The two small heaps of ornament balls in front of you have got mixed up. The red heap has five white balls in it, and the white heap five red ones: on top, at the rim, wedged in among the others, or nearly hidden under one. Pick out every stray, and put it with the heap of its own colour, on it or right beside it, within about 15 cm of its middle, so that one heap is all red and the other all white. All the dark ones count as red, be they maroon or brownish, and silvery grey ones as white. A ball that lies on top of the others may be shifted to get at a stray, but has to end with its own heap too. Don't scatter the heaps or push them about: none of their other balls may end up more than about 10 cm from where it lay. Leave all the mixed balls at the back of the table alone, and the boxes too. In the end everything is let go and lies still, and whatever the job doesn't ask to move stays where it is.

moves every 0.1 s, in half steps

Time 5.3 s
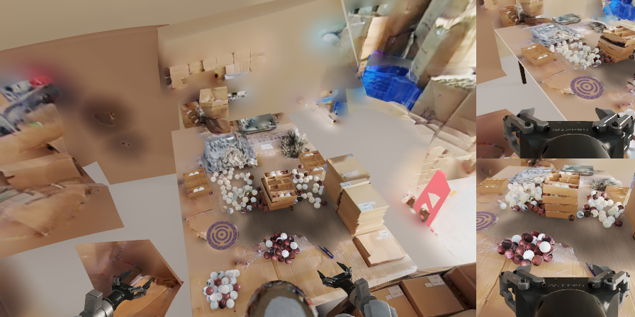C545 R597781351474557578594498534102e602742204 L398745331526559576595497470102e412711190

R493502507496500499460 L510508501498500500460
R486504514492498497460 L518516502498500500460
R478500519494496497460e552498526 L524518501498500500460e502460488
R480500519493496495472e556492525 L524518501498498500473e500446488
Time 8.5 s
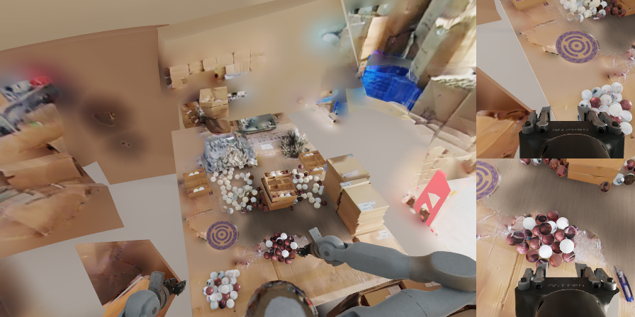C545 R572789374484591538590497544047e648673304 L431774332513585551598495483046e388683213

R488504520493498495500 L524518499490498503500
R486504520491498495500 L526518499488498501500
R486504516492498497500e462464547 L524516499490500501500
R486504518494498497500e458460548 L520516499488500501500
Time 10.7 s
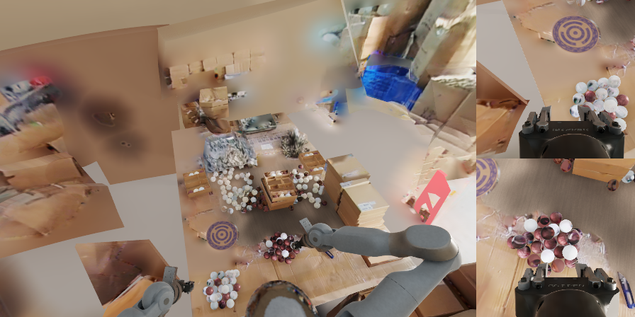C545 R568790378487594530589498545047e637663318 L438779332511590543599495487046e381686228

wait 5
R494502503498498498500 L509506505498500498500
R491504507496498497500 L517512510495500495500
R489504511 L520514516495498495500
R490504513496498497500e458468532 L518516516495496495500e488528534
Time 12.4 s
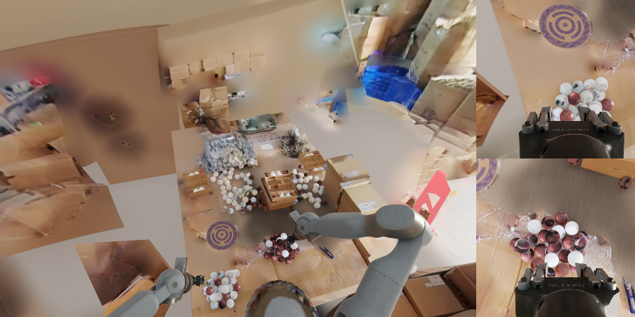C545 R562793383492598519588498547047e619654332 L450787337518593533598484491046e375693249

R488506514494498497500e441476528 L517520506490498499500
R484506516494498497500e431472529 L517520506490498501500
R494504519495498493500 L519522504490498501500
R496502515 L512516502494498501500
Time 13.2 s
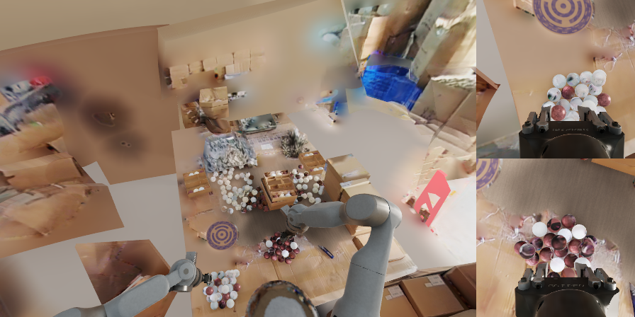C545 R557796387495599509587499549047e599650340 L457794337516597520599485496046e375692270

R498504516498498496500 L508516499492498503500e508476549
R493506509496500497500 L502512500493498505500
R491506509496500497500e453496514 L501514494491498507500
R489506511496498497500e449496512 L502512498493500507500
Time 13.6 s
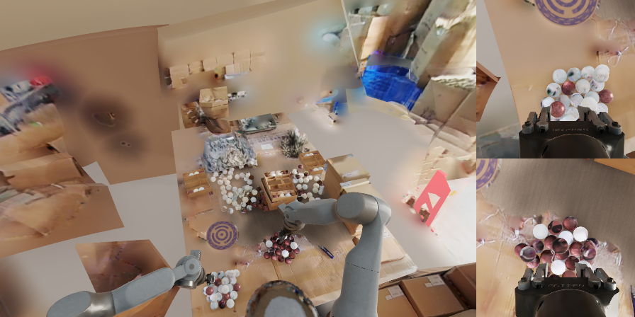C545 R555797389497600506587500550047e593650342 L458797335512598514599488497046e377689280

R498506512 L501512496493500505500
R497508510496500499500 L500512496493498505500
R497508504 L500510498495498505500
R495504509498498498500e475502507 L502510498495500505500
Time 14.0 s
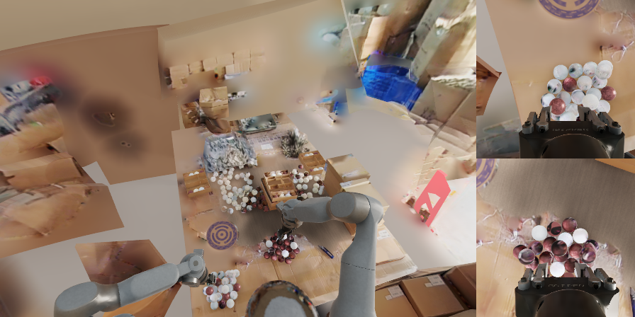C545 R554798391498600503586500550047e589652344 L459799334509599510600491498046e378688286

R495506505e473502507 L500508496495500505500
R499508506 L498508496495500505500
R500510504498500498500 L496508497495500507500e512486529
R497508504 L496508497495498507500e514484532
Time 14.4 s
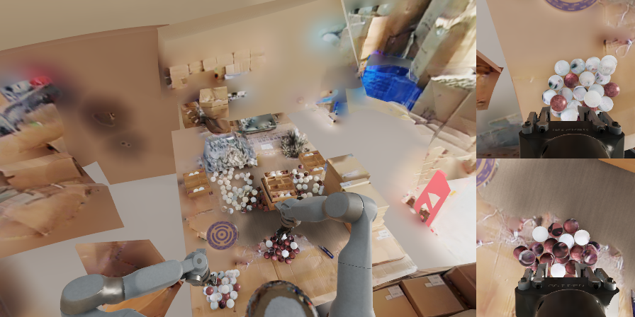C545 R553800391499600502586500551047e585652345 L459800333505600505600495499046e380687292

R497508504 L496506497495498507500
R496508502498500498500 L496506497495500507500
R494510503 L498506496495500507500
R493510505 L496508497495500507500
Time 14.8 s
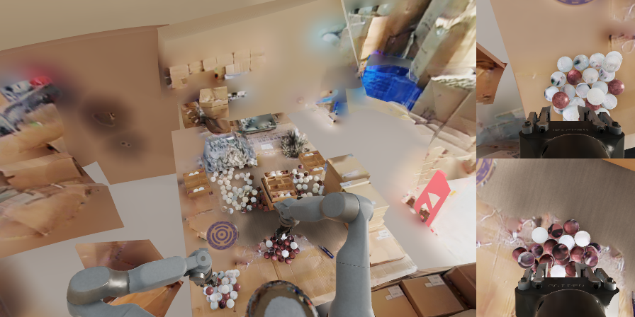C545 R553801392500600501586500551047e584654346 L458801332501600501600499499046e383686297

R496506502 L496506499497500504500
L498504500
hold
hold
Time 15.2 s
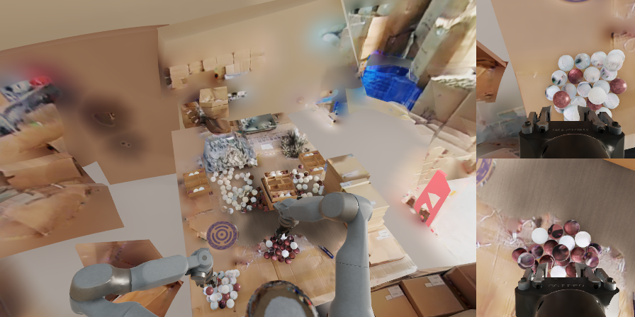C545 R553802392500600501586500551047e584655347 L458802332499600500600501499046e383686299

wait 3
R498512502 L498512500
R499522504 L498524500
R498526502 L498526498
R500522504 L498522498
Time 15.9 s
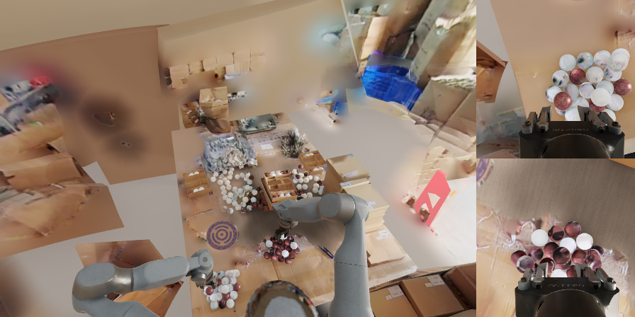C545 R552806393500600501586500551047e583658348 L457806331499600500600501499046e384687300

R500520504 L498520500
R500520504 L500520500
R500518502 L500518500
R500516502 L500516500
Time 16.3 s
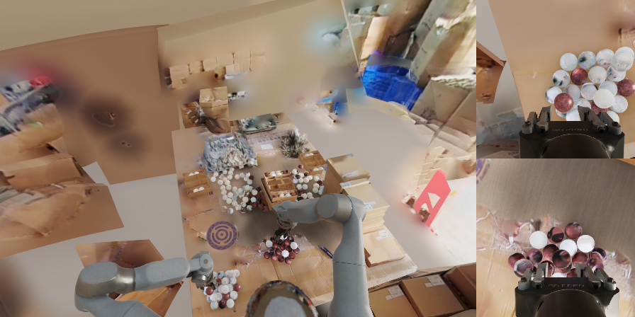C545 R552809394500600501586500551047e582661350 L457810331499600500600501499046e385688301

R500514502 L500514502e508492513
R502514502 L500512502e508488513
R502510500 L498508502
R502508500 L498508502
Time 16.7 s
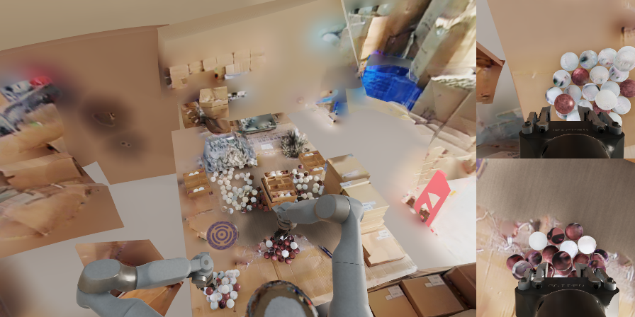C545 R552812394499600501586500551047e582663351 L457812331499600500600501499046e386688303

R502510500 L500508502
R502510500 L500510500
R502510500 L500510502
R504510501e508514503 L500510500e507494511
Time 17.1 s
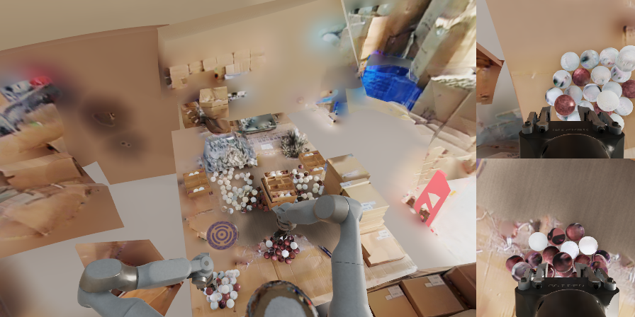C545 R551813394500600501586500551047e582664351 L457814331499600500600501499046e386688304

R504512501e508514503 L500510502e508492513
R502510500 L500508502
R502510500 L500508504
R502510502 L500510502
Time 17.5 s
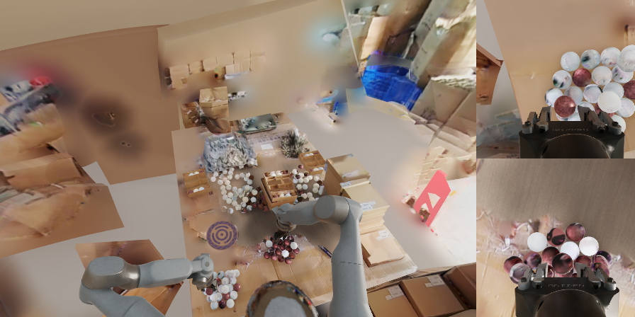C545 R552816394500600501586500551047e582666352 L457816331499600500600501499046e387687305

R502510502 L500510500
R502506502 L500506500
hold
Le505492507
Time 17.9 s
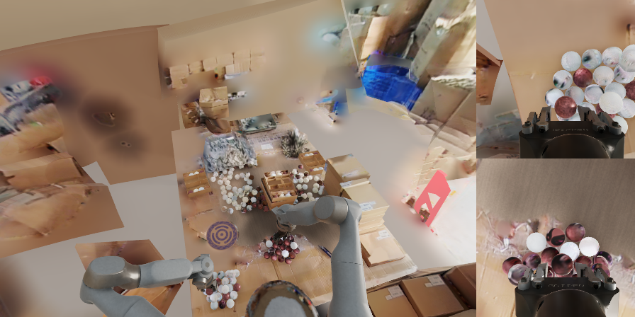C545 R552816394500600501586500551047e582667352 L457817331499600500600501499046e387688306

Le505492507
hold
hold
hold
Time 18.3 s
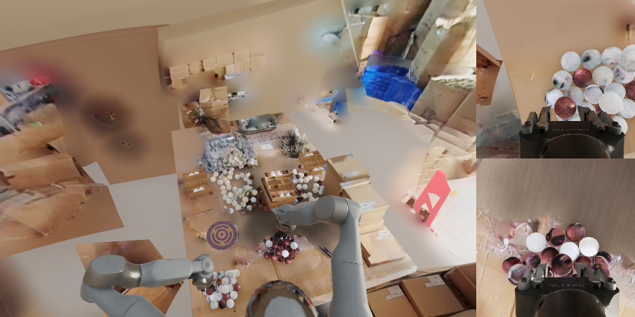C545 R552817394500600501586500551047e582667352 L457817331499600500600501499046e388687307

R500500500500500500478 L502500500498498500479
R500500500500500500478 L500500500498498500479
R500500500500500500485 L499500504500500500486
R500500500500500500489 L500500502500500500489
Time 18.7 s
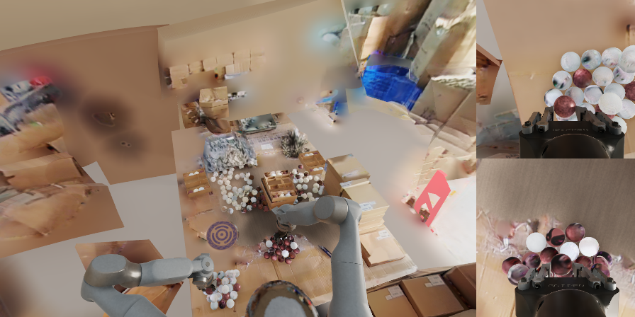C545 R552817394500600501586500551036e582667352 L457817331499600500600501500036e388687307

R500496500500500500489 L502488500500500500489
R500490502500500500489 L504476500500500500489
R498486502 L506470499
R498488502 L506476501
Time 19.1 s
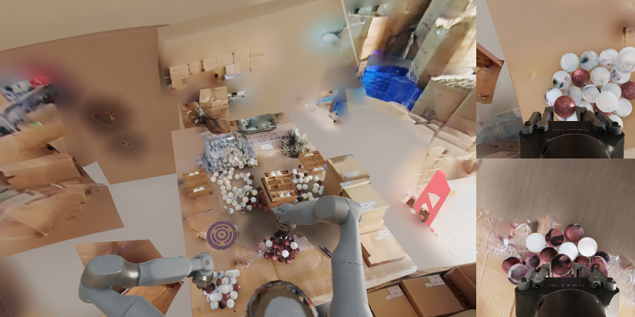C545 R552815394500600501586500551036e582666352 L457813332499600500600501500036e388685306

R496490500 L512478502
R496490502 L517478504500500496490
R495490505 L521476507
R495490505 L521476505500498496490
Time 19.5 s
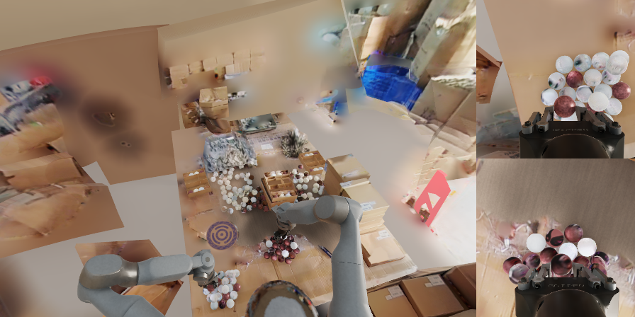C545 R552814395500600501586500551036e582665351 L460809333501600500600499500036e388683306

R493490505 L521478505
R493490507 L521486507500498496490
R491492509 L527492509e503510508
R491490511 L530494512500498496490e505514511
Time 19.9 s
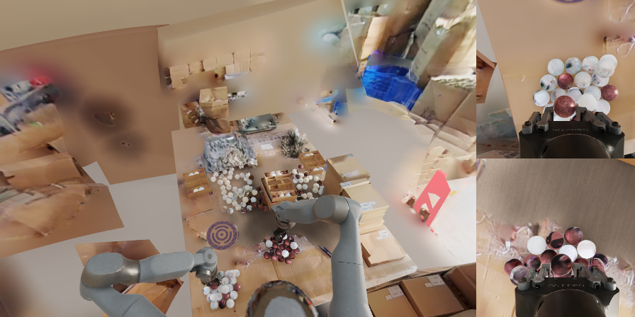C545 R551813396500600501586500551036e581665351 L465806334503600499600497502036e388684307

R491492511 L530494510
R491492511 L526494511501498496490
R491494509500498500490 L526498511
R493496505498494500490 L527500509500498496490
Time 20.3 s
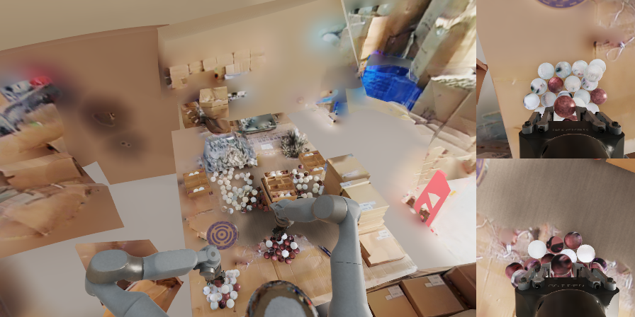C545 R550812398500600500585500552036e580665352 L470805337506600500600494503036e390685310

R495498505498492500490 L532502510499498494490
R495498507500494500490 L530502510e508516513
R493498505500494500490 L528502511500498496490
R493498505500494500490 L530502510
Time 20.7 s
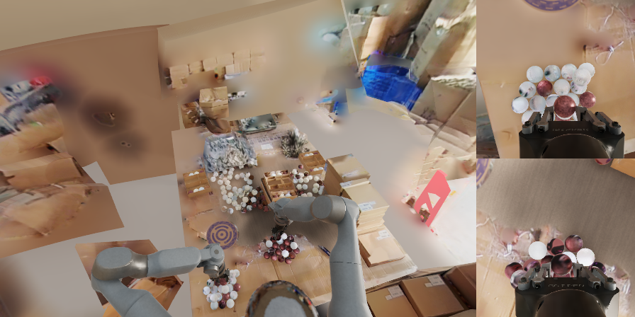C545 R549811399500600500582500557036e580666352 L475806339508600500600492504036e392687313

R495498505500494500490 L530502510500498496490
R495498505500492500490 L530502510499498494490
R493498505500492500490 L528502511
R493498505498494502490 L528502511500498496490
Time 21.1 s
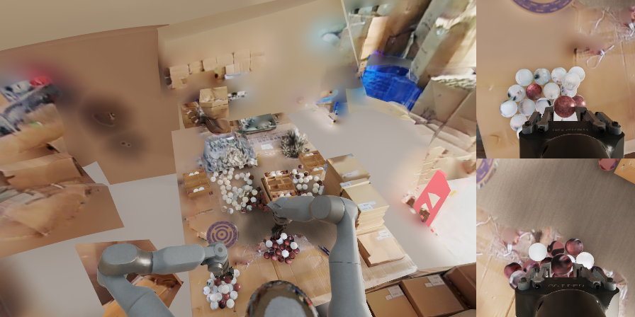C545 R548811400500600500579500561036e578666352 L481806341511599500599489505036e395688317

R495500505498494502490 L530502510
R497500506500494500490e486498502 L530504510500498496490
R495498505500494500490e482498500 L532502510499498494490
R497498506500492498490 L528502511
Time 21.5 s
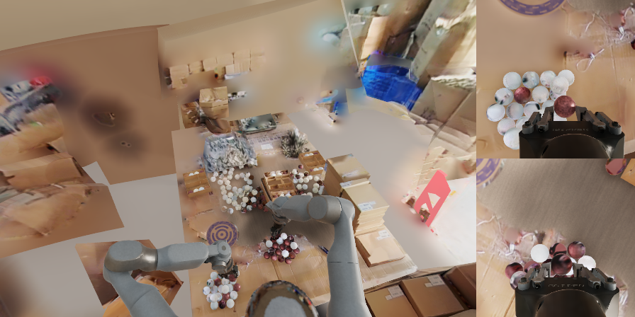C545 R547811401500600500576500565036e576666352 L487807343514599500599486506036e398689320

R497496510502494500490 L528502511500498496490
R497498508500494500490 L530502510
R497500504500494500490 L529502508500498496490
R497500506500494500490 L530502510499498494490
